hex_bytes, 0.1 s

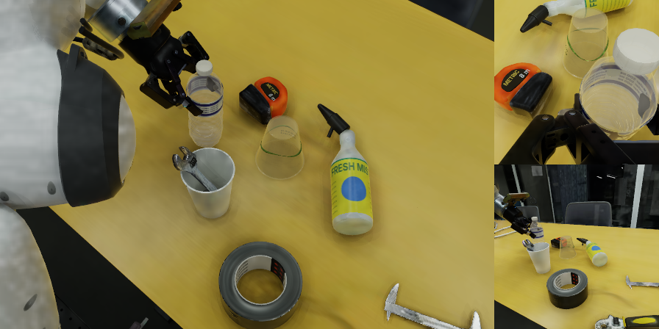R -71 678 592, 67 67 -33, -42 -3 -91, 60. Camera 796, 0 83 56, 100 0 0

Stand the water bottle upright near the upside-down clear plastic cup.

7E3802814800800800C73
